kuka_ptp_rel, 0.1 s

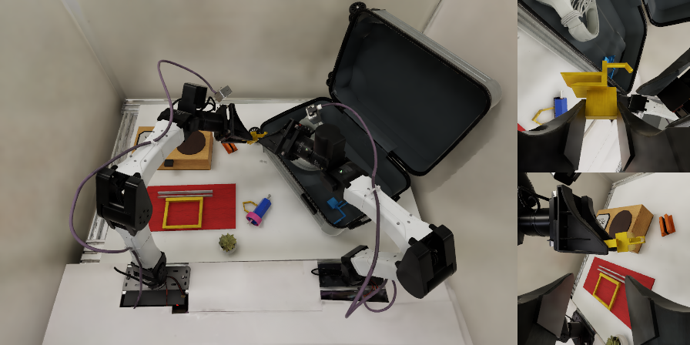R joints 29 70 54 4 -14 48, 317 -46 298, 71 68 -19, 34 -56 -75, 60. L joints -20 103 92 -31 47 -34, 365 24 257, 23 -86 -46, -27 -51 82, 32. Camera -180 5 950, 52 -2 -86, -2 -100 2

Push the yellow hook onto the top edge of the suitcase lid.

R: PTP_REL {A1 -0.16, A2 -0.92, A3 -0.27, A4 -1.76, A5 -1.34, A6 -3.88}
R: GRIP(58.0)
L: PTP_REL {A1 -0.33, A2 1.60, A3 2.28, A4 -5.69, A5 0.71, A6 6.10}
L: GRIP(0.0)
